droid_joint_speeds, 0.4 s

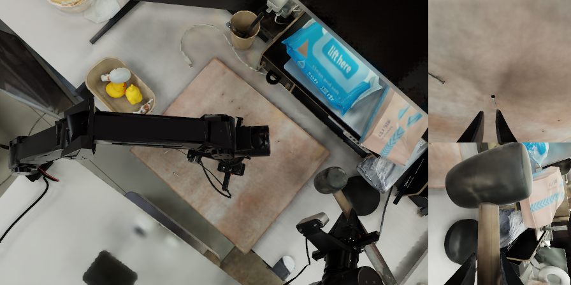R joints -21 70 37 0 -32 -89, 365 -344 147, 83 24 -50, 55 -21 81, 20. L joints -49 133 115 -60 2 -166, 322 -83 47, 7 -19 -98, 90 44 -2, 13. Camera 180 -122 1022, 14 11 -98, 64 -77 0

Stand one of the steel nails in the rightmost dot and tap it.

[0.00, 0.00, 0.00, 0.00, 0.00, 0.00, 1.00, -0.01, 0.01, -0.01, 0.03, -0.01, -0.06, 0.85]
